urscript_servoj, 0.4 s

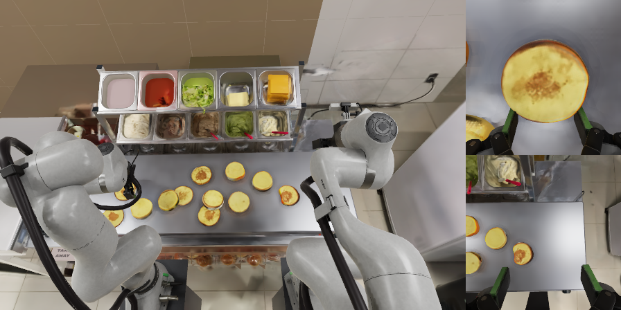R joints -3 -62 -7 -160 -4 125 -5, 349 -359 395, 46 -2 -89, 2 -100 3, 85. L joints 38 15 -16 -153 18 166 -91, 392 437 9, 0 1 -100, 99 15 0, 70. Camera -184 -38 1189, 54 1 -84, -1 -100 -2
servoj([-0.0458, -1.0863, -0.1139, -2.7899, -0.0669, 2.1877, -0.0909]) # right
rq_move(1) # right
servoj([0.6714, 0.2547, -0.2797, -2.6630, 0.3112, 2.8962, -1.5931]) # left
rq_move(48) # left

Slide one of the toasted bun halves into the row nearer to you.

servoj([0.7879, 0.2700, -0.2380, -2.6343, 0.2429, 2.8861, -1.4764]) # left
rq_move(47) # left
